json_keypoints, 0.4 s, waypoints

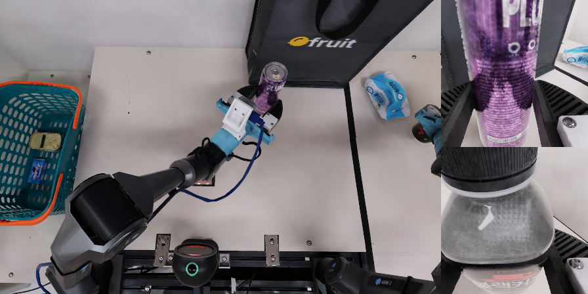R 372 -582 246, 65 -52 -56, -64 -76 -4, 64. L 426 -127 249, 76 -63 -14, -63 -77 8, 57. Camera 126 -8 860, 26 -1 -96, 1 -100 1
{"right": {"points": [294.4, -519.3, 312.5, 399.2, -549.7, 247.3, 345.4, -613.6, 244.2]}, "left": {"points": [335.0, -51.0, 265.8, 402.2, -156.8, 252.3, 450.6, -97.3, 246.1]}}

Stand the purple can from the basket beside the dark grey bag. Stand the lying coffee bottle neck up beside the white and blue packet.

{"right": {"points": [304.6, -538.0, 289.6, 399.6, -589.7, 233.4, 372.0, -622.5, 233.2]}, "left": {"points": [329.3, -81.1, 238.6, 401.9, -178.2, 233.6, 427.3, -152.6, 233.4]}}
